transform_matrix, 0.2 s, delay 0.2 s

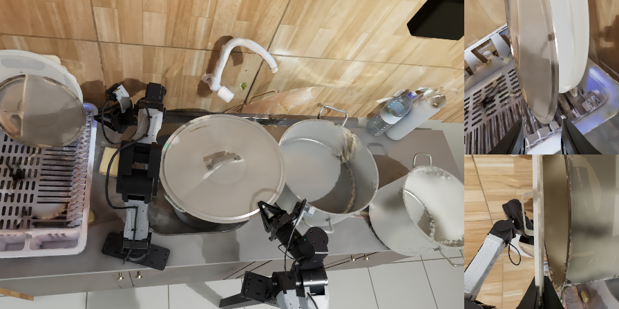R 179 -79 246, 63 75 -18, -10 -15 -98, 2. L 332 466 174, -10 94 -34, 92 -5 -39, 27. Camera -188 134 1161, 47 -9 -88, 23 -95 22
right matrix: 0.769 -0.102 0.631 0.179 -0.638 -0.155 0.754 -0.079 0.021 -0.983 -0.184 0.246; gripper: 0.002
left matrix: 0.381 0.920 -0.096 0.332 0.348 -0.046 0.936 0.466 0.857 -0.390 -0.337 0.174; gripper: 0.027

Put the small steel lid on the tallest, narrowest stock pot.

right matrix: 0.741 -0.079 0.667 0.172 -0.671 -0.146 0.727 -0.099 0.039 -0.986 -0.161 0.282; gripper: 0.000
left matrix: 0.381 0.920 -0.096 0.332 0.348 -0.046 0.936 0.466 0.857 -0.390 -0.338 0.174; gripper: 0.026
